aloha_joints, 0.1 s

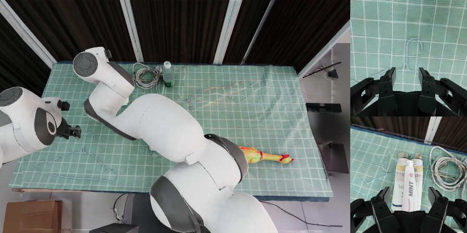R joints 32 55 14 -63 -33 142 -4, 678 306 182, 47 17 -87, 32 -95 -1, 65. L joints -29 4 51 -146 -7 148 -23, 418 435 125, 0 0 -100, 11 -99 0, 40. Camera 200 -28 884, 41 5 -91, 8 -100 -2
[-0.499, 0.076, 0.896, -2.540, -0.114, 2.585, -0.396, 0.47, 0.566, 0.960, 0.241, -1.094, -0.584, 2.471, -0.070, 0.77]

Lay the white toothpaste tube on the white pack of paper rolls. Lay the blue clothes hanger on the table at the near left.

done
